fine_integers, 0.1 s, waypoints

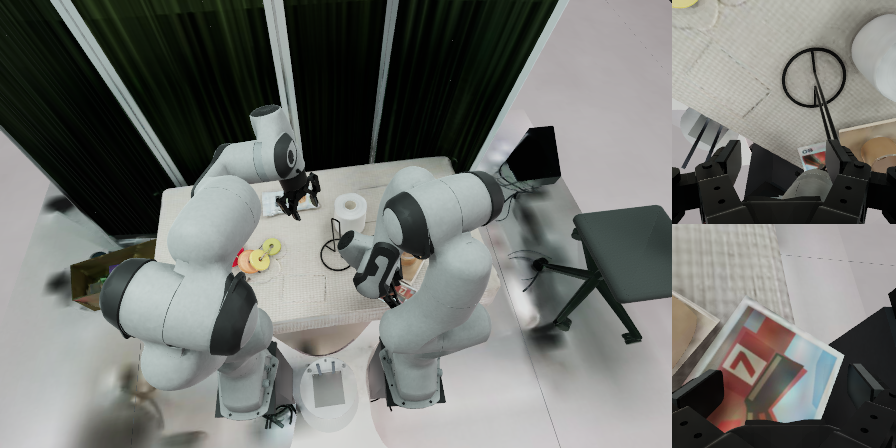R 189 -249 20, -28 -56 -78, -96 10 27, 85. L 371 45 306, -22 -21 -95, 66 -75 1, 59. Camera -199 -13 1188, 50 -3 -86, -6 -100 0
18930,-24884,1958,17479,-17736,2868,8494,37134,4513,30646,28010,10534,-4205,5945

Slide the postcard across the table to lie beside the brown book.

19259,-26105,1958,17668,-17704,2883,8494,37170,4494,30691,28018,10557,-4246,6000
